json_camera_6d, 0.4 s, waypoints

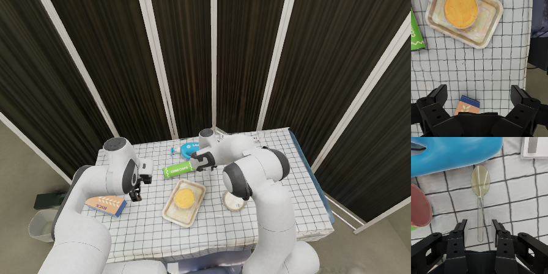R 18 192 1291, 4 65 76, 99 5 -10, 33. L -282 227 918, 1 63 78, 5 77 -63, 85. Camera 1158, -3 -65 -76
{"right": {"position": [0.018, 0.192, 1.291], "rotation": [0.105, -0.757, 0.646, 0.994, 0.055, -0.097], "gripper": 0.033}, "left": {"position": [-0.282, 0.227, 0.918], "rotation": [0.998, -0.049, 0.026, 0.054, 0.774, -0.631], "gripper": 0.085}}

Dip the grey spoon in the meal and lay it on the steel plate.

{"right": {"position": [0.019, 0.216, 1.322], "rotation": [0.105, -0.756, 0.646, 0.994, 0.055, -0.097], "gripper": 0.033}, "left": {"position": [-0.282, 0.228, 0.918], "rotation": [0.998, -0.049, 0.026, 0.054, 0.774, -0.631], "gripper": 0.085}}
